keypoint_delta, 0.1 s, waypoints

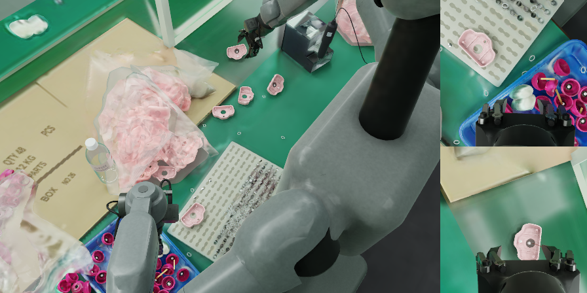R 87 1032 1090, -29 90 34, -39 -43 81, 74. L -182 1030 291, 0 100 -1, 9 -1 -100, 58. Camera 1108, 0 86 52, 100 0 0

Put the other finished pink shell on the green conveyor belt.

R523480499524504481497515482 L502480500498501498499499507
